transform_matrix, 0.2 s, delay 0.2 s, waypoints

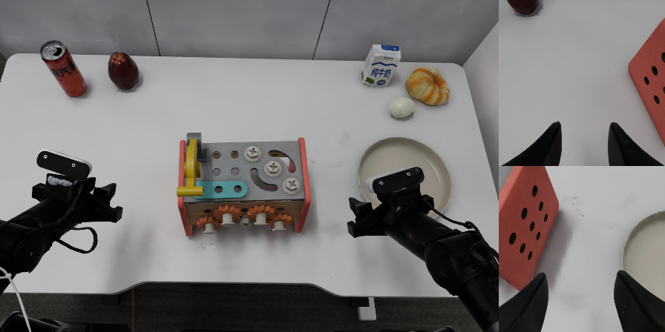R 245 -224 185, 62 25 -74, 36 -93 0, 45. L 250 245 184, 66 -18 -73, -25 -97 1, 31. Camera -2 -5 851, 41 -1 -91, 3 -100 3
right matrix: 0.692 0.365 0.623 0.245 0.268 -0.931 0.248 -0.224 0.670 -0.005 -0.742 0.185; gripper: 0.045
left matrix: 0.710 -0.253 0.658 0.250 -0.177 -0.968 -0.181 0.245 0.682 0.012 -0.731 0.184; gripper: 0.031

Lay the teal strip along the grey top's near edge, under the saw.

right matrix: 0.689 0.341 0.640 0.245 0.245 -0.940 0.237 -0.230 0.682 -0.007 -0.731 0.185; gripper: 0.047
left matrix: 0.715 -0.255 0.651 0.249 -0.171 -0.967 -0.190 0.245 0.678 0.024 -0.735 0.183; gripper: 0.032
